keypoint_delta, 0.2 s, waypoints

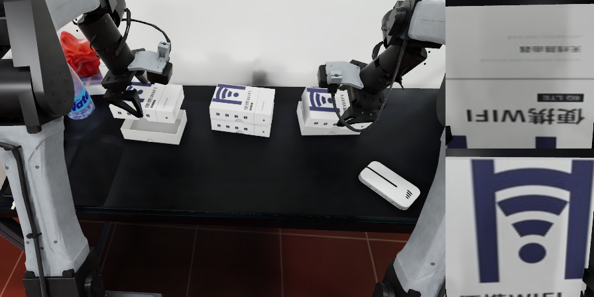R 246 476 506, -37 90 23, 2 -24 97, 86. L -187 444 512, 26 97 -1, -17 4 -99, 86. Camera 548, -3 77 63, 100 3 0

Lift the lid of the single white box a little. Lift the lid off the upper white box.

R496501503501498510500504489 L500500500502500509498500491
